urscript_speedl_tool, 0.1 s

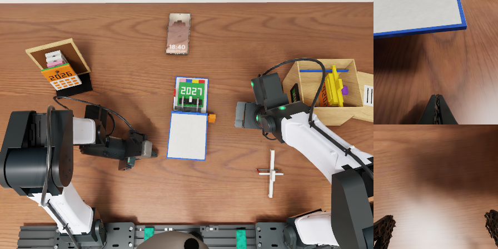R 199 818 319, 1 92 39, 100 2 -7, 93. L -97 853 213, 86 50 -4, -5 0 -100, 0. Camera 883, 0 94 34, 100 0 0

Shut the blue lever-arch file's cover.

speedl(in_tool([0.000, 0.000, 0.000, 0.00, 0.00, 0.00]), a=5) # right
rq_move(1) # right
speedl(in_tool([0.001, -0.004, 0.000, 0.02, -0.02, 0.02]), a=5) # left
rq_move(255) # left
